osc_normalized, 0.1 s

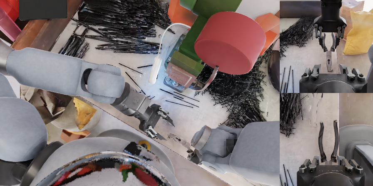R 205 -150 69, 0 0 -100, -100 3 0, 43. L 206 -46 110, -2 -72 -70, -100 2 0, 50. Camera 118 12 920, 19 11 -98, 51 -86 0

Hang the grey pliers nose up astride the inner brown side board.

[0.003, 0.003, 0.000, 0.000, 0.000, 0.000, 1.00, 0.000, 0.000, 0.000, 0.000, 0.000, 0.000, 0.03]
